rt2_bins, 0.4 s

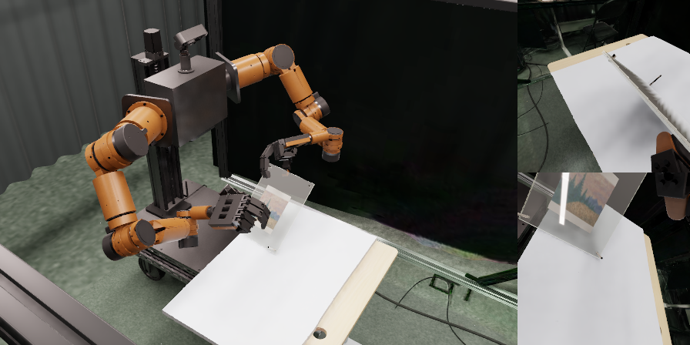R 482 -255 255, 43 64 -64, -87 48 -10, 34, tips -94 -77 145, -94 -112 149, -68 -127 146, -37 -90 42, -19 -109 34. L 371 44 230, 30 -36 -88, 4 -92 39, 95, tips -96 61 159, -135 163 150, -111 184 149, -37 91 42, -19 109 35. Camera 1210 -1358 1351, -46 68 -56, 83 56 0

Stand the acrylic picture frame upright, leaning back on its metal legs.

0 128 128 128 128 128 128 199 128 128 128 128 128 128 128 128 128 128 128 128 128 128 128 138 83 162 126 132 119 115 128 131 126 135 121 130 135 120 130 128 128 128 128 128 128
